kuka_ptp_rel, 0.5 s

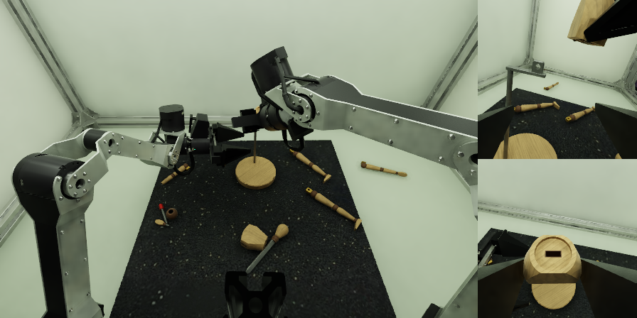R joints 40 101 91 -31 19 17, 423 -24 250, 74 20 -64, 25 -97 -2, 51. L joints -13 120 70 32 65 4, 434 22 169, 18 -98 -13, -96 -20 21, 88. Camera -44 9 591, 70 4 -71, 3 -100 -3

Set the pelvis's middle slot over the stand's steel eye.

R: PTP_REL {A1 -0.77, A2 9.68, A3 14.90, A4 -9.57, A5 2.48, A6 4.60}
R: GRIP(39.8)
L: PTP_REL {A1 0.97, A2 4.51, A3 -0.28, A4 15.27, A5 -0.15, A6 -2.56}
L: GRIP(87.8)
